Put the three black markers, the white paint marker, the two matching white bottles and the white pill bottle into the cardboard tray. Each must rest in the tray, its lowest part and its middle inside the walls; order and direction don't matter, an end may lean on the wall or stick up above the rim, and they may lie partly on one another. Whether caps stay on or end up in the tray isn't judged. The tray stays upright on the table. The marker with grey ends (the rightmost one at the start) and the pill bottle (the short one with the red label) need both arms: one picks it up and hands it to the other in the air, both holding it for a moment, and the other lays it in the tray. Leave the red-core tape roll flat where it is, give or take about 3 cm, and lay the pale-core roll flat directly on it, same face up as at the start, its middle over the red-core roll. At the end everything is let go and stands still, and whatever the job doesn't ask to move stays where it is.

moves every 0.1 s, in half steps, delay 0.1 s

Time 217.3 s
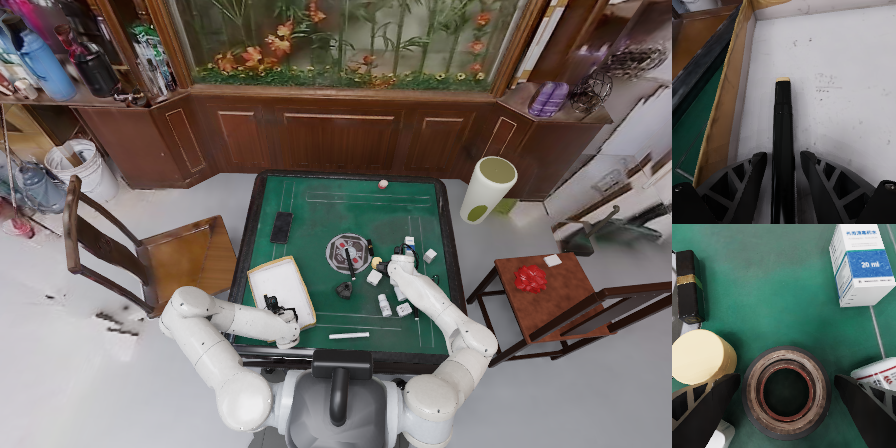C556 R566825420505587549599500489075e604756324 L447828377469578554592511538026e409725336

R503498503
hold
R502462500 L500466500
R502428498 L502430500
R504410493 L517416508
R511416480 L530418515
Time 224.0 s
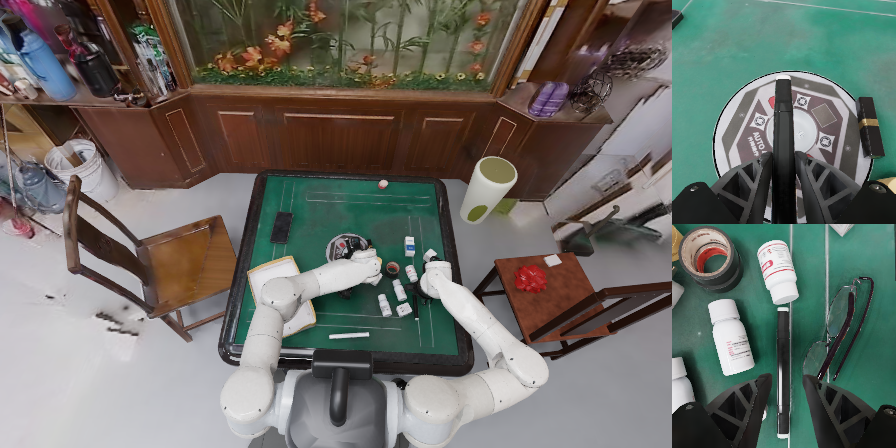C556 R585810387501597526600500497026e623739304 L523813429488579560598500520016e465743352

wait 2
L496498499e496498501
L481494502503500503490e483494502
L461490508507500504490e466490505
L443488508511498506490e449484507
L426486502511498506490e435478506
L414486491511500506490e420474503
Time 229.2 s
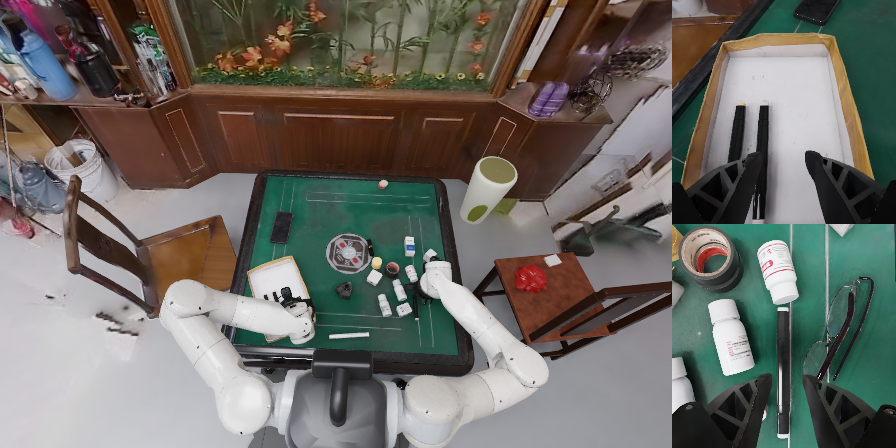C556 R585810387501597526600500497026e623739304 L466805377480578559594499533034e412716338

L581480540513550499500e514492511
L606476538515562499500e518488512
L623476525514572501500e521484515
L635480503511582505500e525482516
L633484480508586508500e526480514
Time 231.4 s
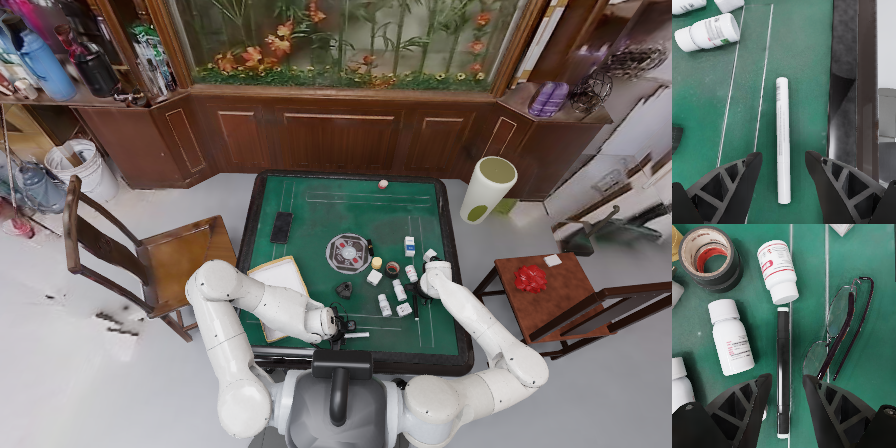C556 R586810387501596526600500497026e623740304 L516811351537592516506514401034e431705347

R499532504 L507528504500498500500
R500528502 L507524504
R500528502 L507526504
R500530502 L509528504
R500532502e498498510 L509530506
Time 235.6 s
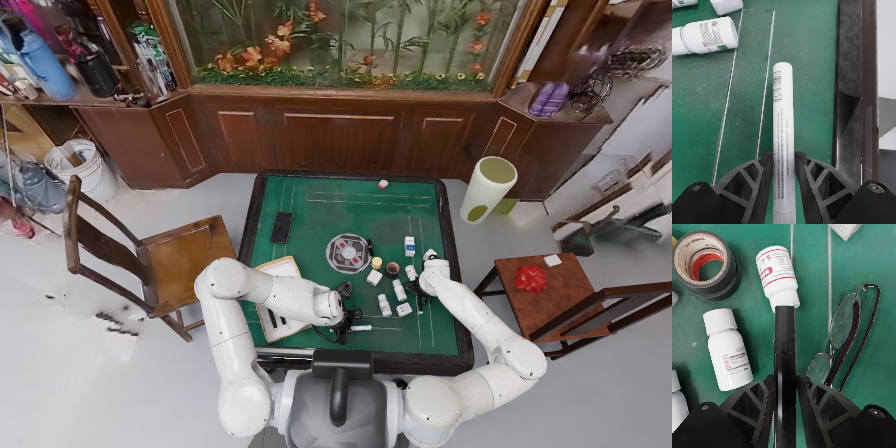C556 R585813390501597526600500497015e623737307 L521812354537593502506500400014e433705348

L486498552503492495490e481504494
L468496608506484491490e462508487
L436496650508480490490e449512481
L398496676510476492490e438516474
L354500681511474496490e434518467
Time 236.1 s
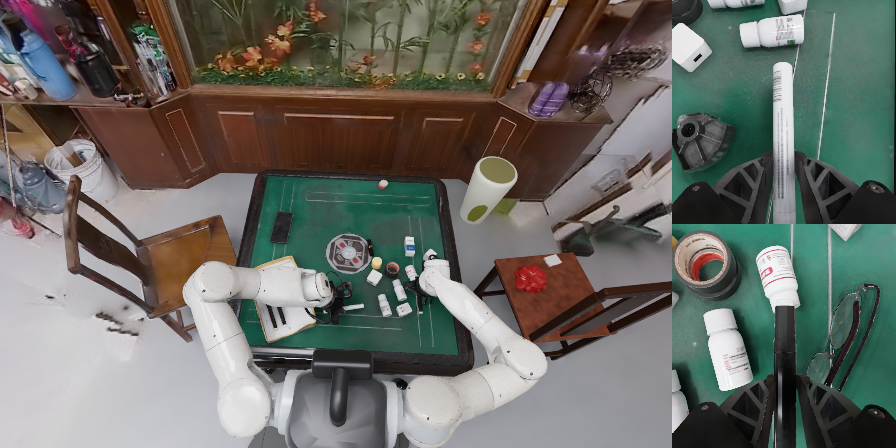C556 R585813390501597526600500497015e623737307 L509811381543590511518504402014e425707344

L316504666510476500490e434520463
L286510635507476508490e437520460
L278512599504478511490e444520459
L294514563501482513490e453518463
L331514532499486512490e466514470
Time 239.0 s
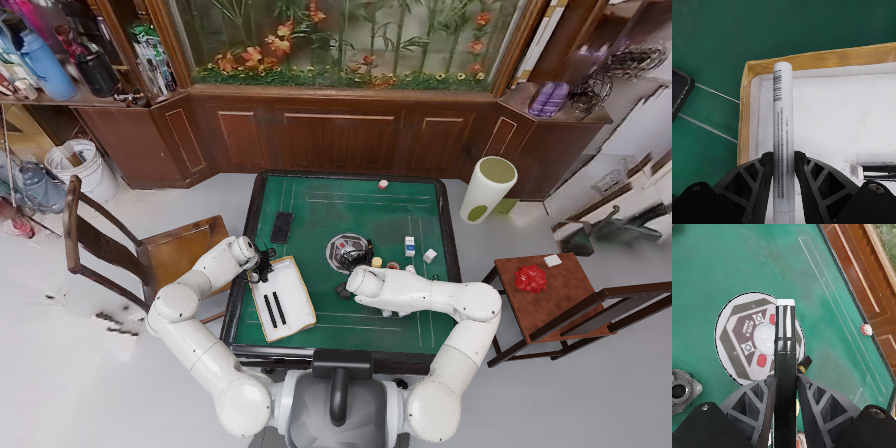C556 R521787411491564576537431562015e595715339 L446813413531592523537511408014e407713332

R417458486537438451490e422414518
R438464484535446452490e429420507
R456474484528456455490e434432500
R472480488523466462490e446444494
R483486492518476473490e461458493
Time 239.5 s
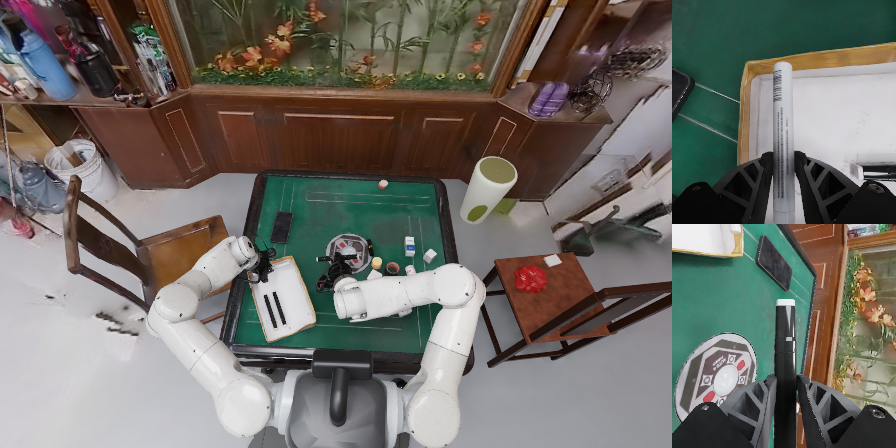C556 R505779407476548584480413544015e578697343 L446813413531592523537511408014e407713332

R493494494510486484490e477476495
R498498498504494493490e490490498
hold
hold
hold
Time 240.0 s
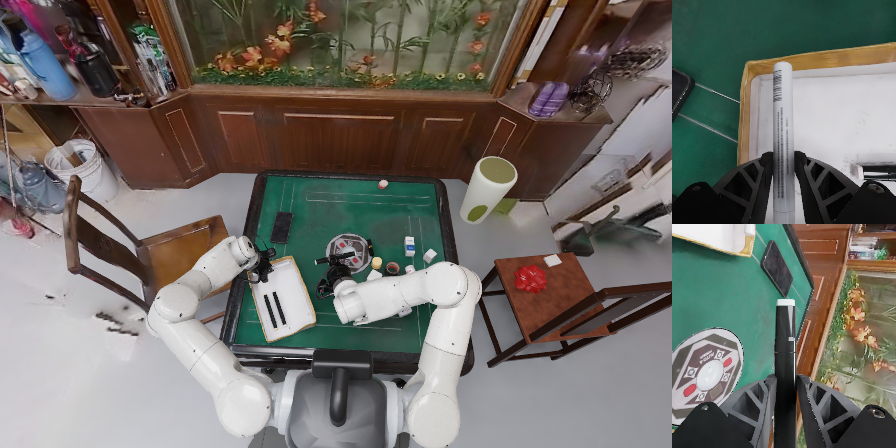C556 R504778406474547585471413539015e574693342 L446813413531592523537511408014e407714333

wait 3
L500526500
L500550500
L503560497
L502556498
L502546500
L502538500
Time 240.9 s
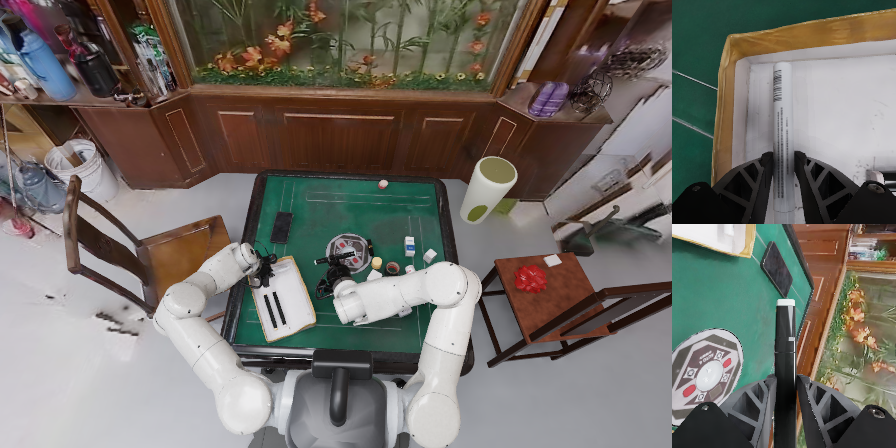C556 R504778406474546585471413539015e574693342 L445826412530592523537511408014e409718335

L503518503500498498514
L504506501500498498511
L504500501500500498509
hold
hold
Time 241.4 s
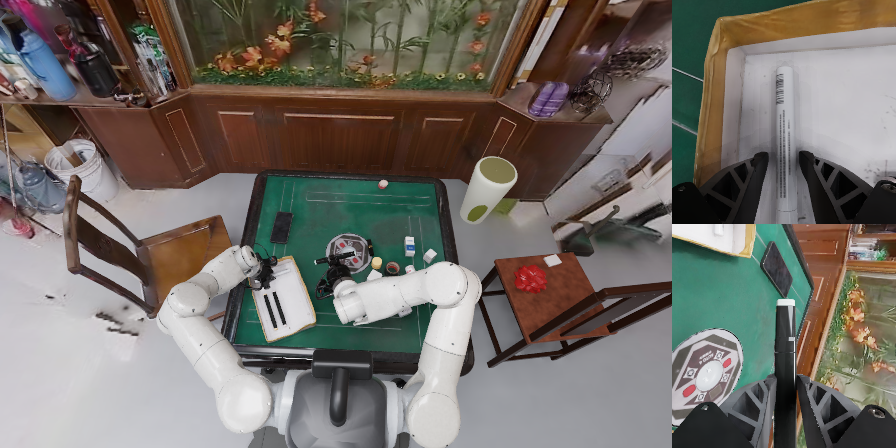C556 R504778406474546585471413539015e574693342 L446828413531592524538511408024e409719336

hold
L500468498
L500436498
L510408502496504491519
L521402496490508481519
L537404500488508473511
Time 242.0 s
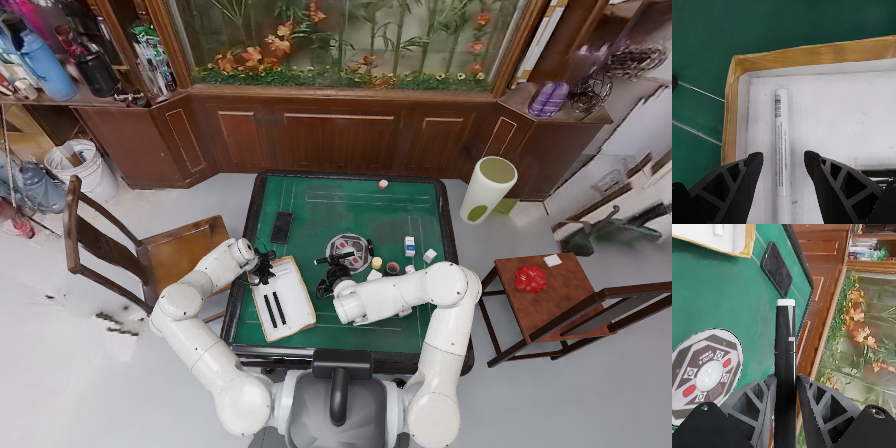C556 R504778406474546585471413539015e574693342 L448813411538591518535503407042e408715334

L553412499486510470500
L569426495484512470500
L579432495485512468500
L581442493485510468500
L579442493485510468500
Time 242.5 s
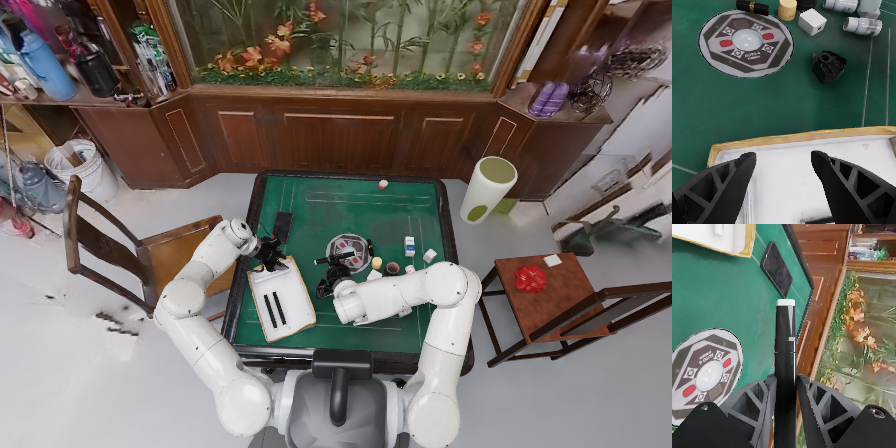C556 R504778406474546585471413539015e574693342 L466793409564577500524480405043e412713337

L580442491485512468500
L580442491485512468500
L572452491486510472500
L563462493489508477500
L535482498492504488500
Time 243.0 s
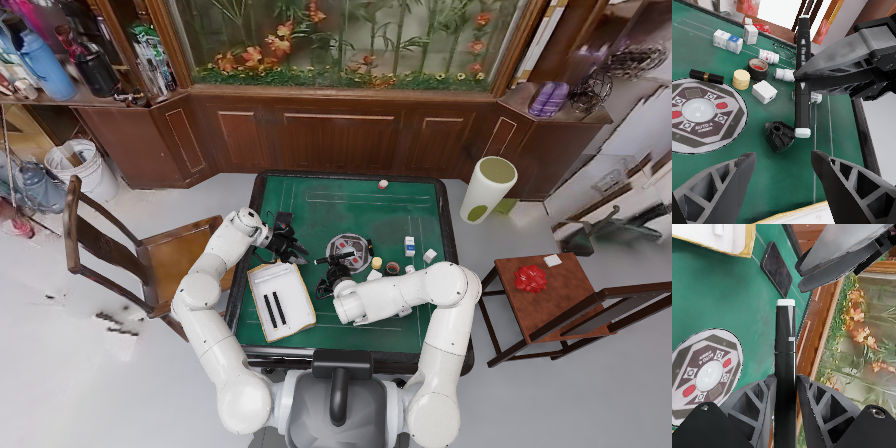C556 R504778406474546585471413539015e574693342 L486780406581556484507464407043e419717343

L534492495494504490500
L540494494494504489500
L545494491494504489500
L523496497497502495500
L517502498
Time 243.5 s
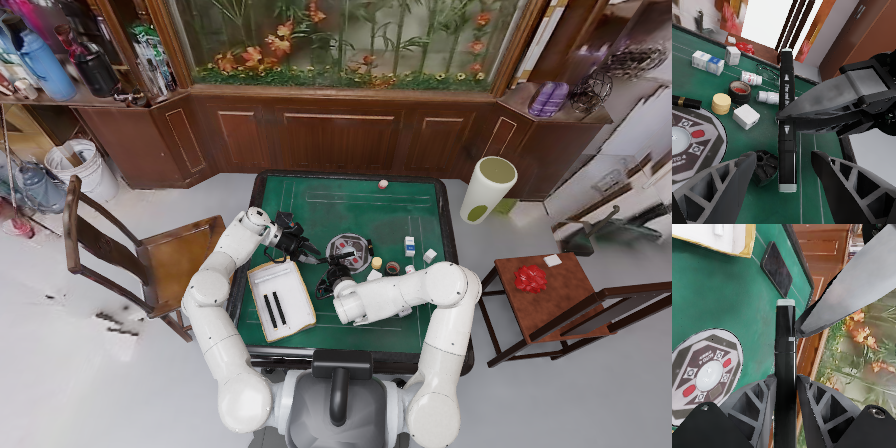C556 R504778406474546585471413539015e574693342 L494778405585549479501459409043e423719345

L519506498
L522508495
L520506494
L515504495
L513504497
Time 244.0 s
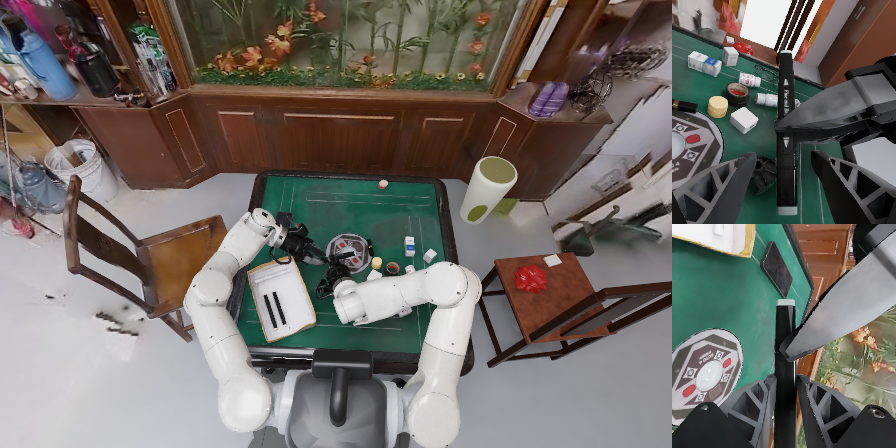C556 R504778406474546585471413539015e574693342 L498779404584549479501459409043e424720346

L513504499
L513504497
L513504497
L511504498
L507502497500500500460
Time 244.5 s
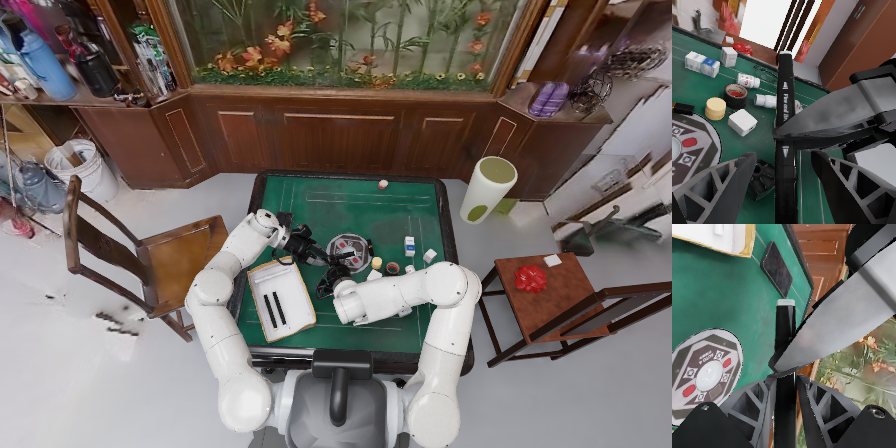C556 R504778406474546585471413539015e574693342 L501780404584549479501459409043e424720346

L502500498500500500460
L500498500500500500471
L500498502500500500485
L500500502500500500485
L500500502500500500485
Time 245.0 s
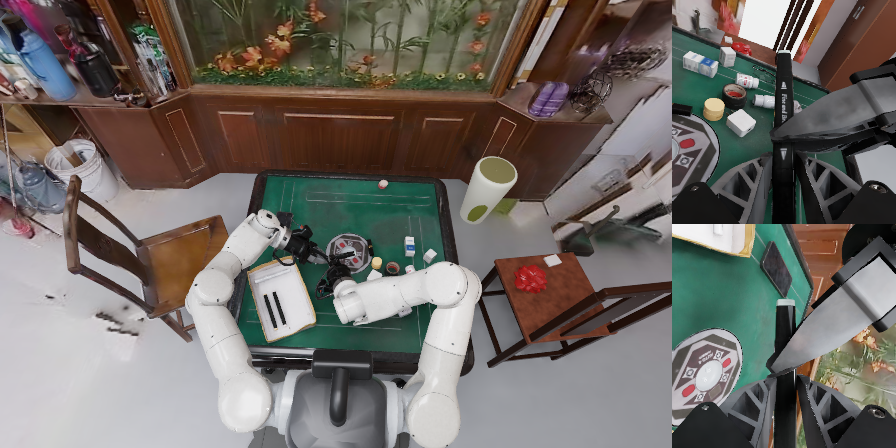C556 R504778406474546585471413539015e574693342 L501780404584549479501459409016e424720347

hold
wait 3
R498500500500500500524
R498500500500500500524
R500500500500500500520
hold
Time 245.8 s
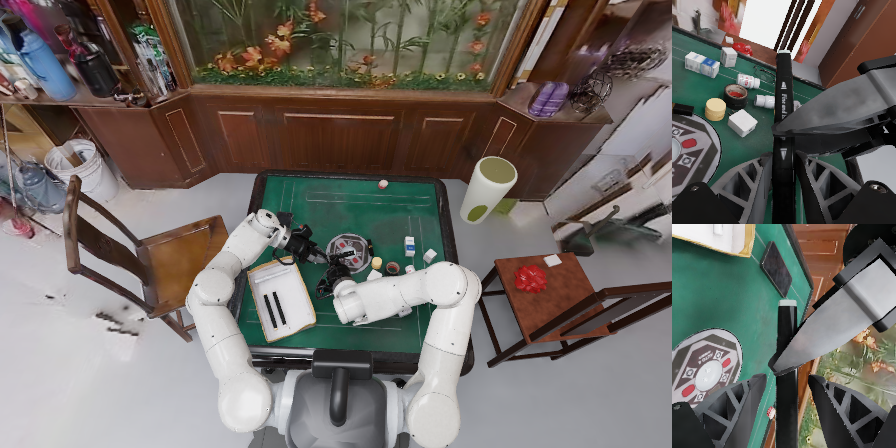C556 R504778406474546585471413539038e575692341 L501780404584549479501459409015e425720347

hold
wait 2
R520480476
R539458453500502502500
R540452449493512513500
R534458456487522522500e531462462
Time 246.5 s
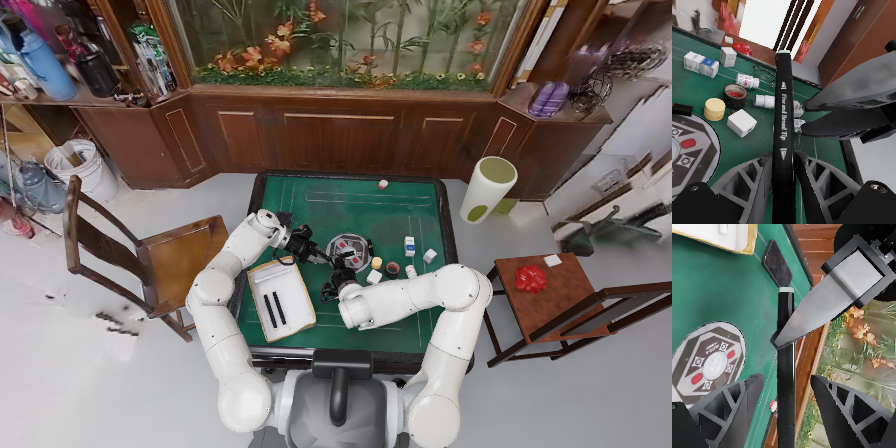C556 R510772399476548585476413543039e580689337 L501780404584549479501459409016e425720347

R527460459487524524517e521458462
R529456463489524520517
R515472479493514513510
R501486494e505488489
Re495488495
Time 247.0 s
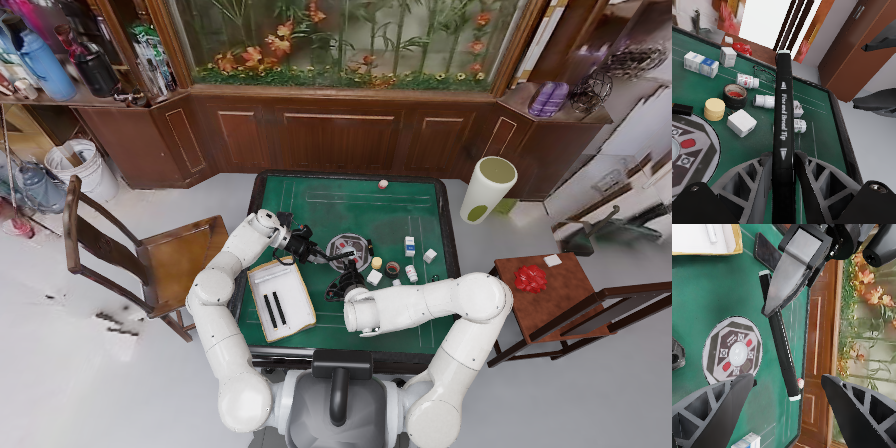C556 R516766392482553583496415553055e587684331 L501780404584549479501459409016e424720347

hold
hold
hold
L483512502503496503490e487500493
L439546509510488512490e462504477
L378582516518480522490e432510456
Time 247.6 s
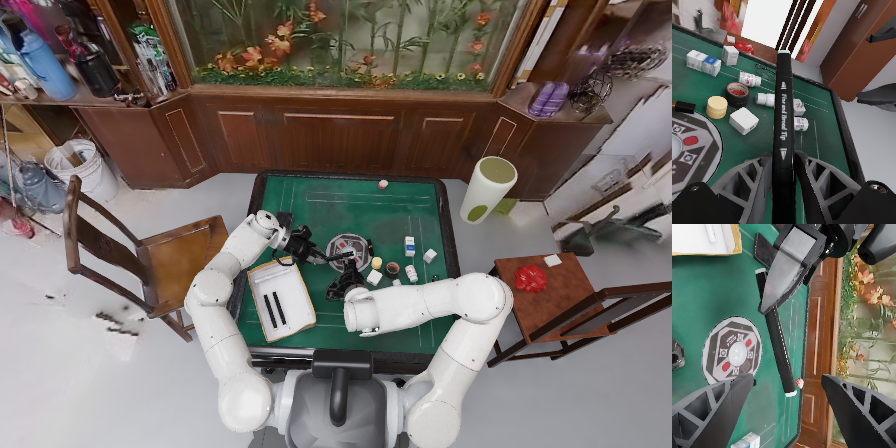C556 R516766392483552583496415553055e586683331 L496784405583553484506462408016e419721343

L336604511524474530490e412514436
L318610497528472533490e404516415
L324598482530476531490e410516406
L348578475527480526490e426514408
L385554473522484519490e448512421
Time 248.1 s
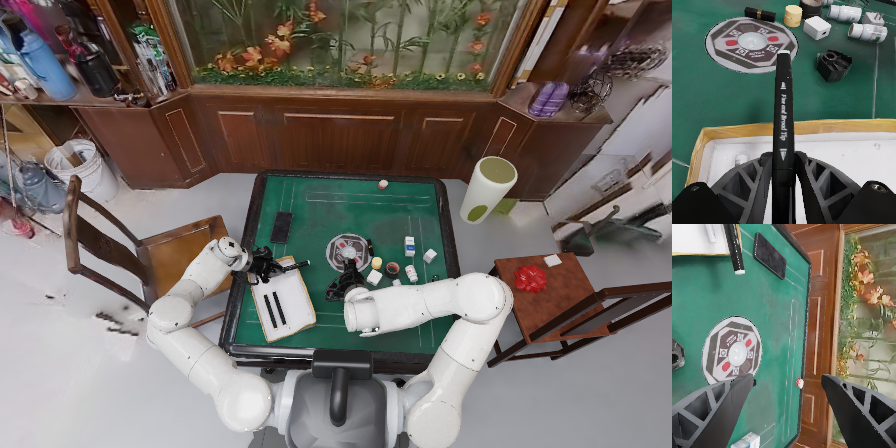C556 R516766392483552583496415553055e586683331 L451809405565574518534492406016e401724326

L435528480514492509490e468506448
L478510489505498503490e488502479
L496502499
hold
hold
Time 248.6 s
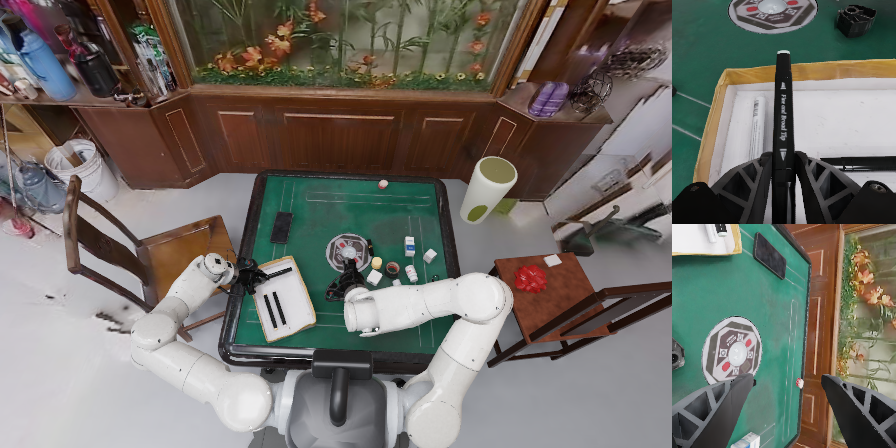C556 R516766392483552583496415553055e588684331 L443813402561575525538500407016e395725318

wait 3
R507504508497504505500e508506500
R527520526486518515500e528524502
R560540552473536529500e553548503
R587562568462552543500e572570499
R619582573454564551500e582586489
R645600567452570559500e587596476
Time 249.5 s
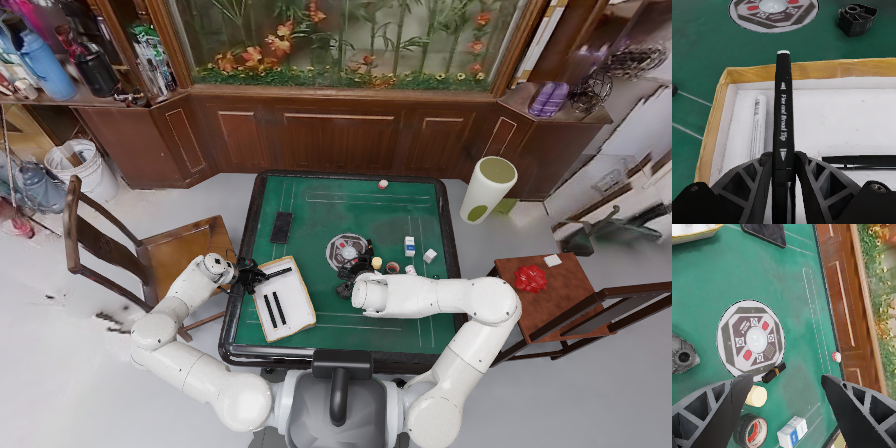C556 R532778404491570571538437567055e600696329 L443813403561576525538500407015e395725318

R666610553454574561500e586598462
R681614534458576560500e579592450
R685608516468572554500e566580441
R674594499476564544500e552566442
R644572489485550531500e537548451
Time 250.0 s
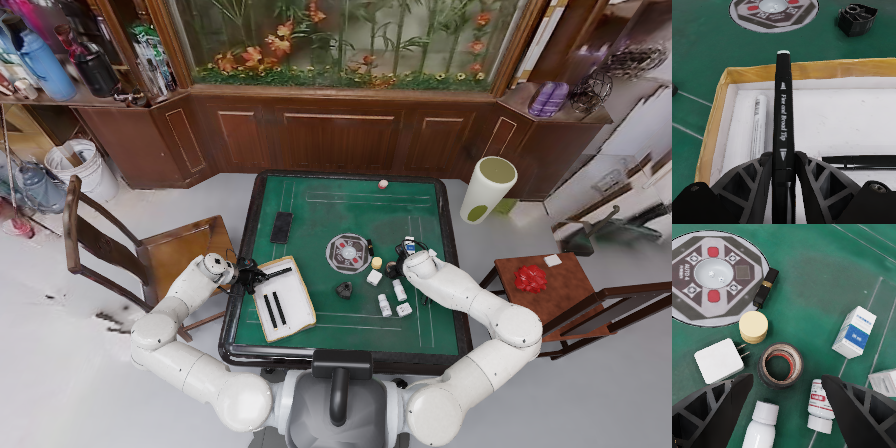C556 R575804411488586550593491537055e617715319 L443813403561576525538500407015e395725318

R590542489492530519500e521528468
R538518494496512507500e509510488
R508502502
hold
hold
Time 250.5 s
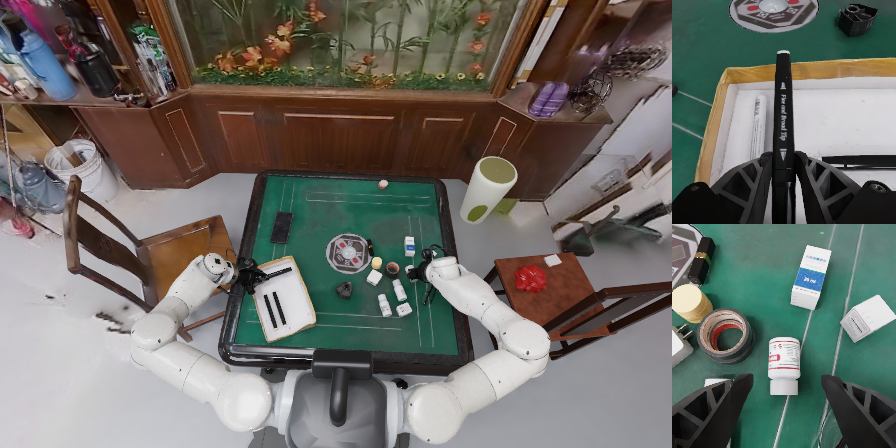C556 R586810409488587548597500524055e621720314 L443813403561576525538500407015e395725318

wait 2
R501512504 L500510500
R498524508 L500522500
R498532508 L503530497
R501526506 L503524497
R501526506500498500500 L502522498
R501528506 L504524499
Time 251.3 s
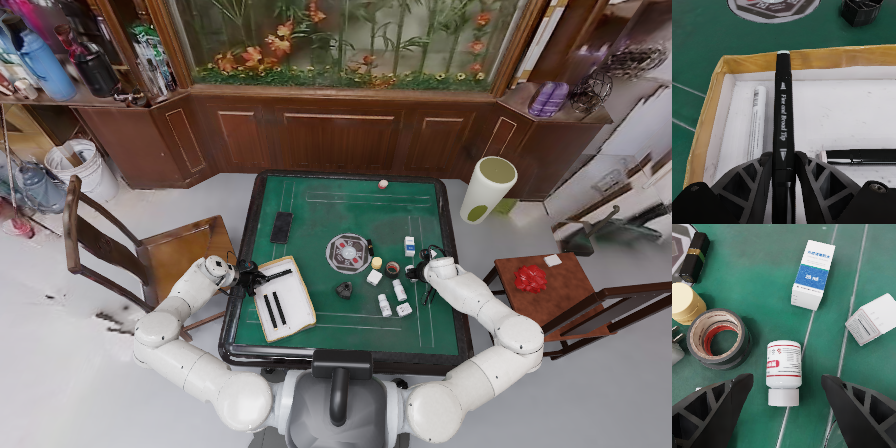C556 R586815412487586549597500525055e619722317 L442818403560576525538500407015e396727319

R501532506 L503528497
R499530506 L503524497
R498530508 L502522498
R500530508 L504522499
R500530508 L502524498
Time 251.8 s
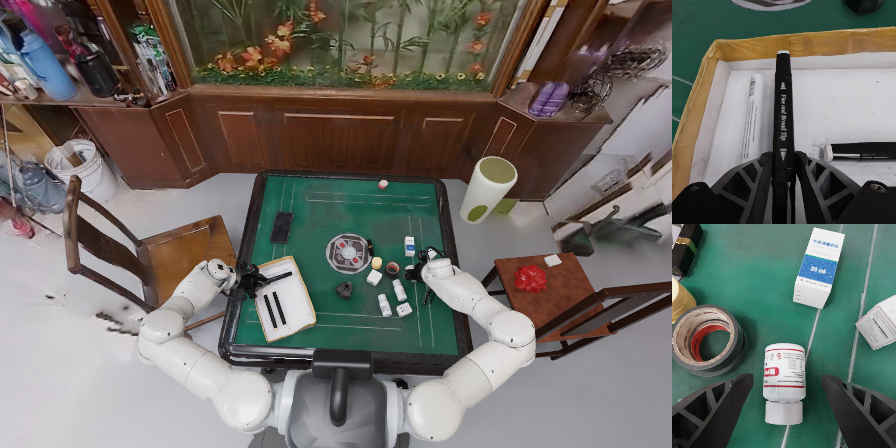C556 R585821415487586549597500525055e616724321 L443824403560576525538500407015e398729322

R501526504 L502520498
R499526504 L502520498
R500528508 L502522498
R499524504 L503518497
R502512500498500500460 L502508498500500500514
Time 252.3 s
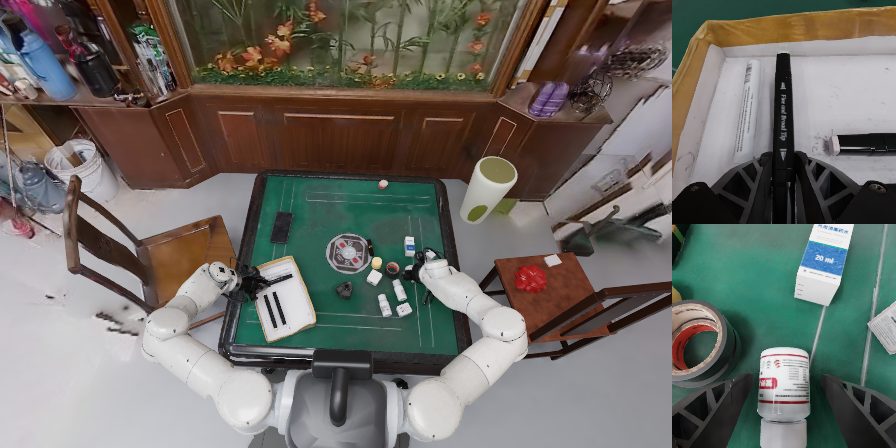C556 R585827416487586549597500525055e614726324 L442829403560576525538500407016e399730323

R500504498498500500460 L504502499500500498512
R500502498500500500460 L504502499500500498509
R500502498500500500464 L505502497
R500502498500500500464
R500502498500500500464
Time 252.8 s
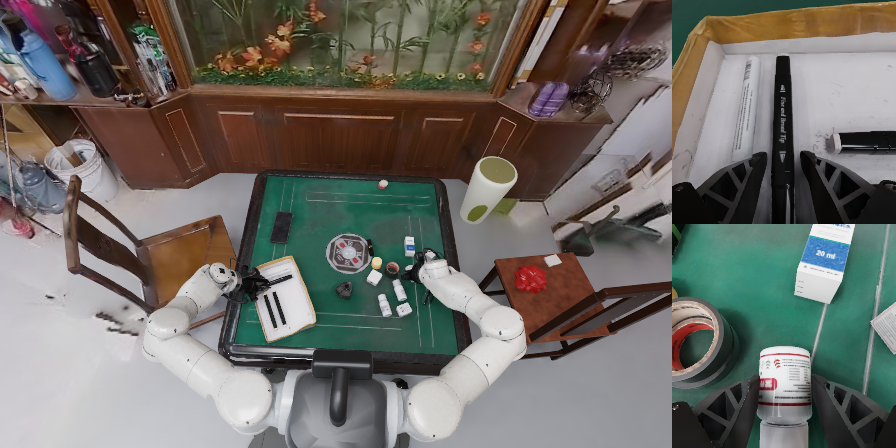C556 R585827416487586549597500525036e614726324 L443829403561575525538501408026e399730323

R502468498 L500480500
R500436498 L500458500
R498410508 L502442502
R494406509 L504436501
R496440507 L504460501
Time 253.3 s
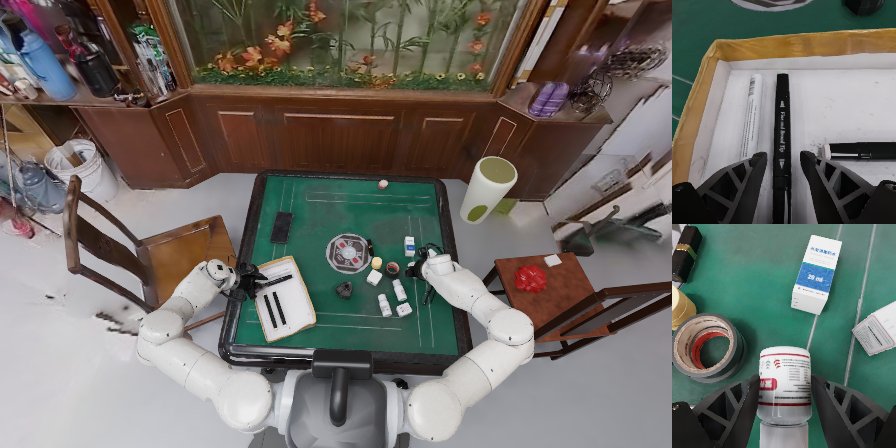C556 R585814415487587548597500525036e616722321 L442819402561576525538500408026e397728320

R497474505 L503484503
hold
hold
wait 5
R491498502501496496490e497498505
R472494508505486489490e489492514
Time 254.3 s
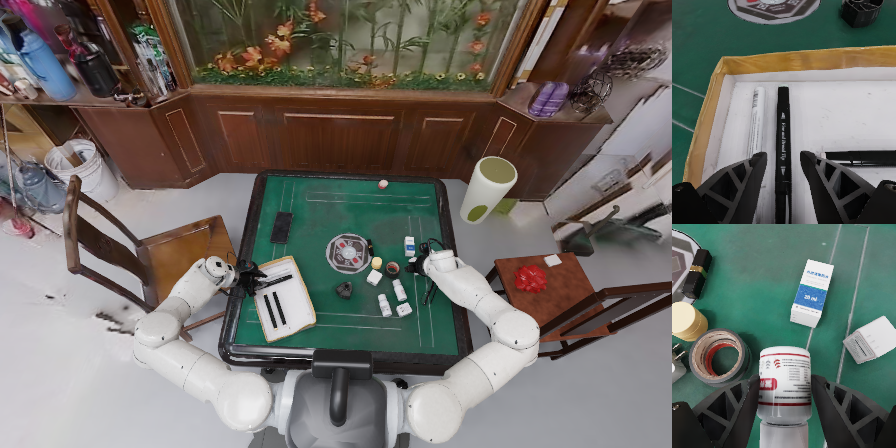C556 R585811416487586549597499526036e616719321 L443817403561575525538500408026e396726319

R444486514509470477490e480486526
R418476519516458467490e469478536
R393466520522446458490e460470542
R371456519528438455490e451462547
R356446513535432452490e443456547
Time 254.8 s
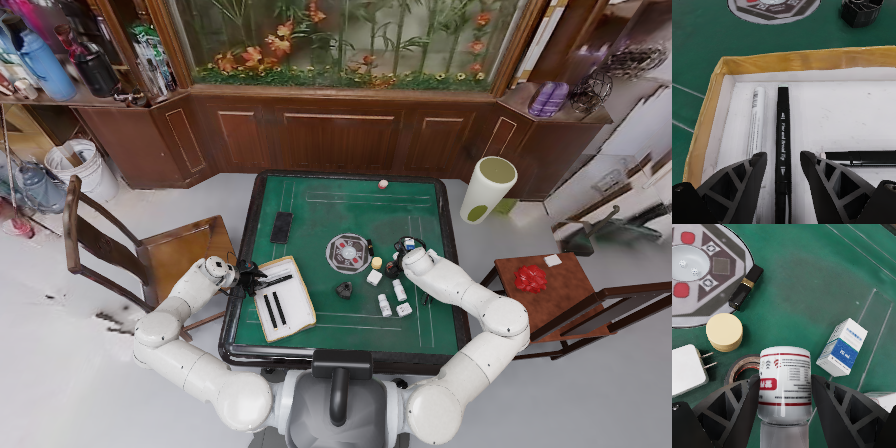C556 R563803421493580559574464557036e608714329 L443817403561575525538500408026e396726319

R342438502539426451490e437452544
R331436485541424454490e432450538
R329438468542424458490e431448534
R333446449541424464490e431450526
R347456433537430469490e435454518
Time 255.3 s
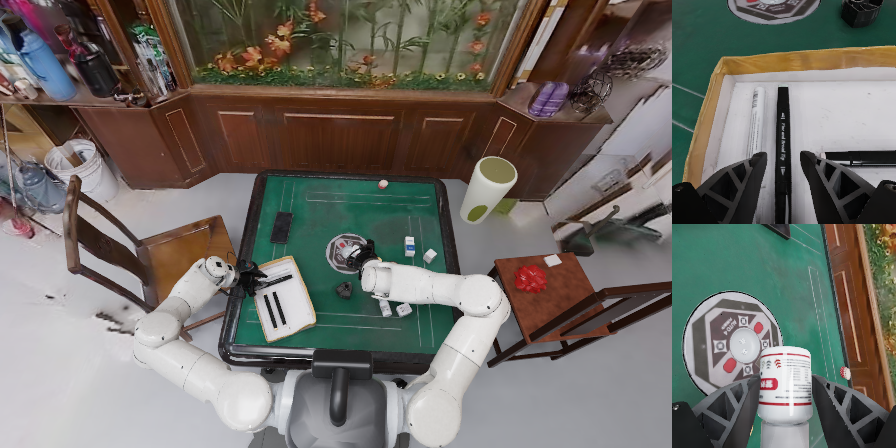C556 R521787417474559577506422562036e593702338 L443817403561575525538500408026e396726319

R369468424532438474490e440460513
R396478426527448479490e449466507
R425488439519460486490e460474504
R458496460510476492490e477484501
R485500484503492497490e492494500
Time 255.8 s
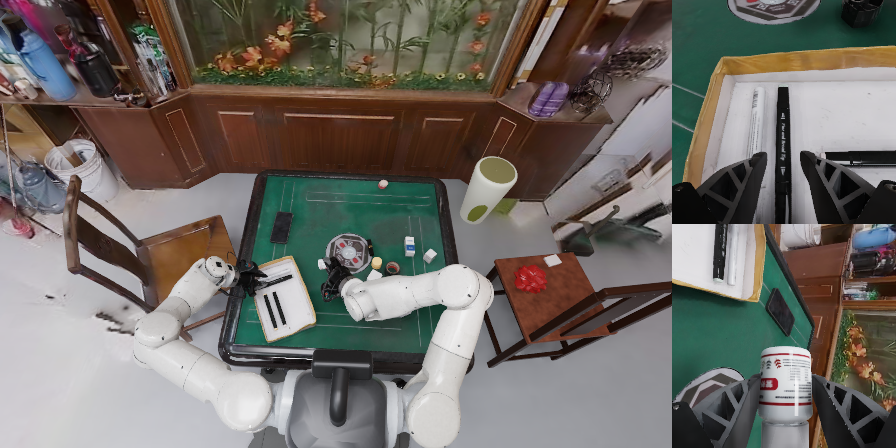C556 R497781402452548573472412539036e581695340 L443817403561575525538500408026e396726319

R497500497
hold
hold
hold
L523480499493506496532
L546458498487510493532
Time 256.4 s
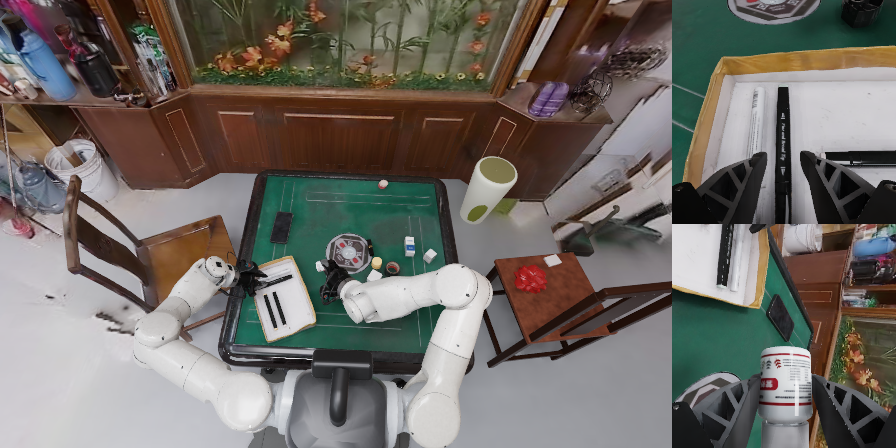C556 R497781401451548573471412539036e580694340 L444817402562576522536497407038e397726321

L567434502486514489520
L574430498482516488500
L580424501481518486500
L578424501481518486500
L575424502480516487500
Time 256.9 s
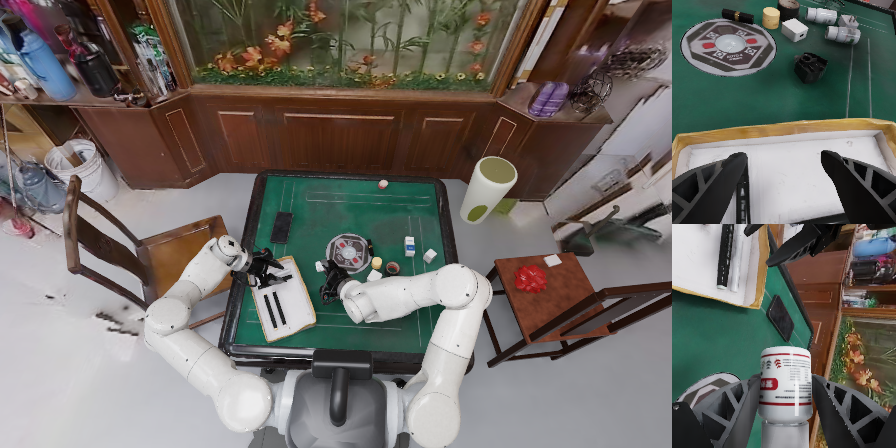C556 R497781401451548573471412539036e580694340 L464798400572569499520478404058e404722330

L577424503480516487500
L577430503482516488500
L573438502482514488500
L562462499488510491500
L547484500493506494500
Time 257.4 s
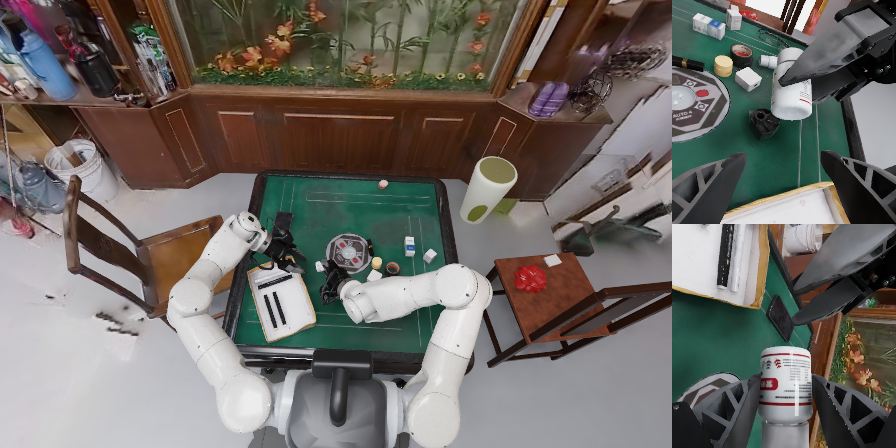C556 R497781401451548573471412539036e580694341 L484782400577560478503462408058e414720340

L536496496493504496500
L521496498
L515504499
L516508500
L521508496
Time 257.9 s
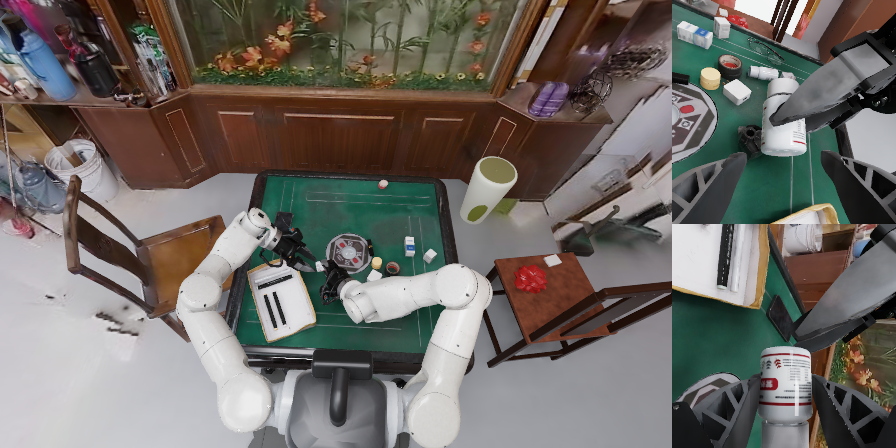C556 R497781401451548573471412539036e580694341 L491782399577558475501459409058e418720343

L517508496
L513506497
L511506498
L511504498
L511506498
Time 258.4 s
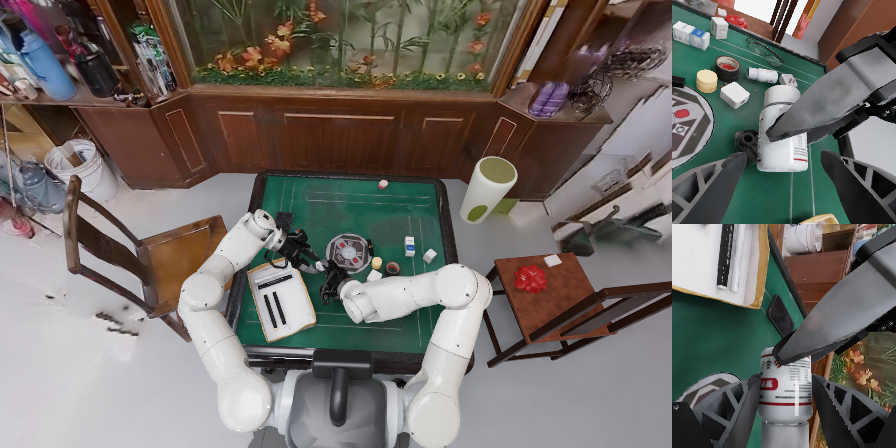C556 R497781401451548573471412539036e580694341 L494782399577558475501459409058e419720344

L511506498
L508506500e505492503
L504504499500500500460e503490503
L498502502502500500460
L500500502500498500460
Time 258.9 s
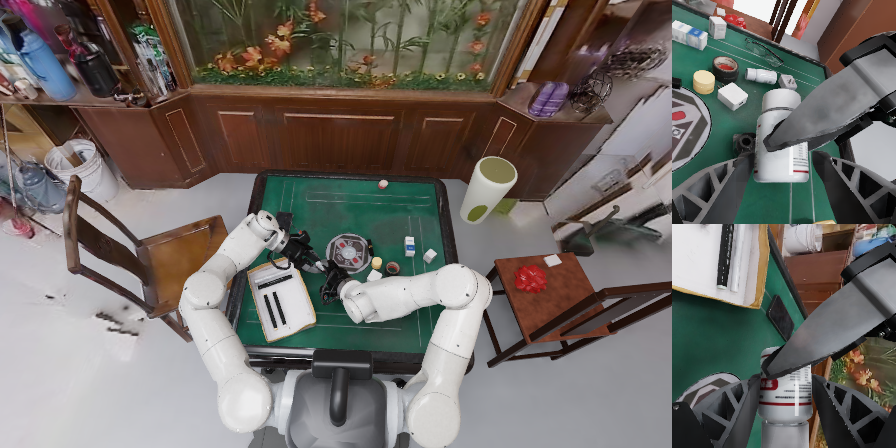C556 R497781401451548573471412539036e580694341 L495783398577558475501459409036e420719344

L500500500500500500465
L500500500500500500465
L500500500500500500465
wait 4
R500500500500500500524
R500500500500500500524
R500500500500500500521
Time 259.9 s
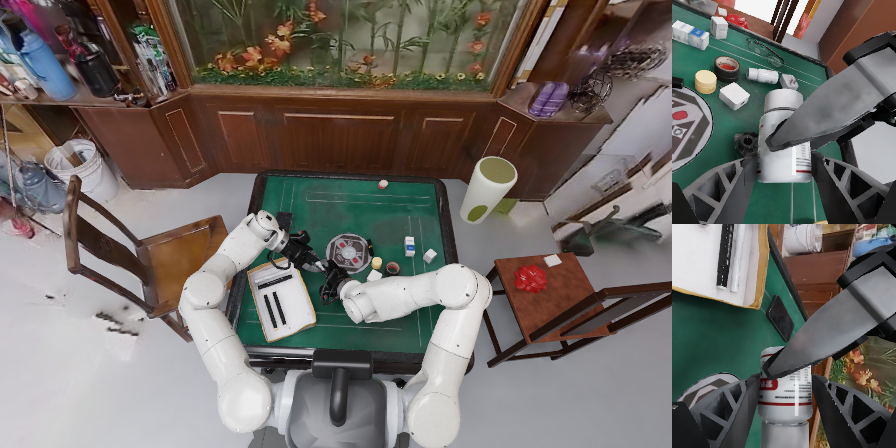C556 R497781401451548573471412539055e580694340 L495783398577558475501459409036e420719344

hold
hold
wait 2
R520480476
R539460453498502502500
R542452450492512508500
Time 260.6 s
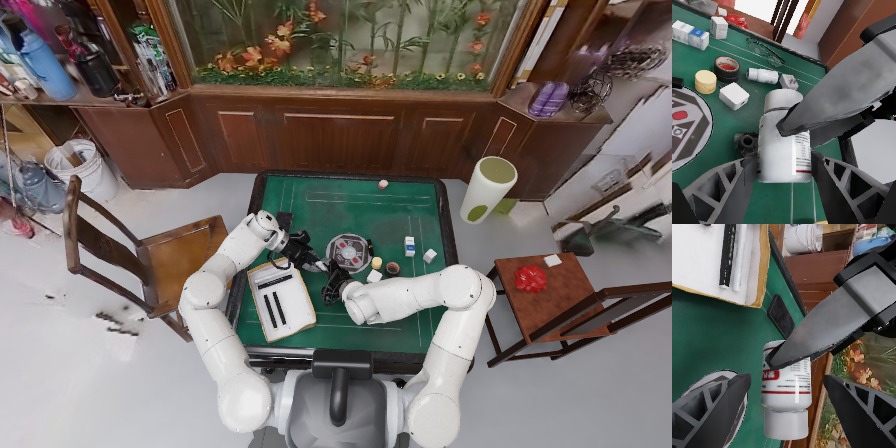C556 R502777396453549573473413541059e586692337 L495783398577558475501459409036e420719344

R535458454486522515500
R526458457484526519496
R526458457483526521500
R512470474493514513500
R498488491
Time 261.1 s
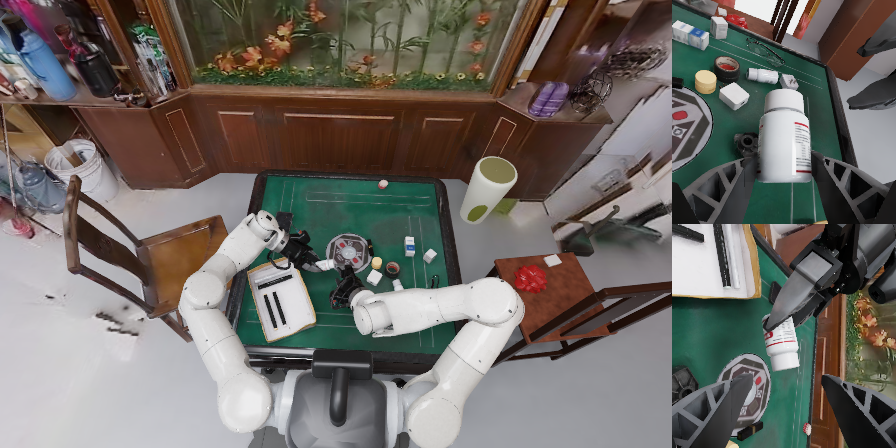C556 R509769387460552576493416554055e596691330 L495783398577558475501459409036e420719344

R496498499
hold
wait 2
R509504506495504503500e507502495
R539520517485518511500e525514489
R579540532472536525500e550532478
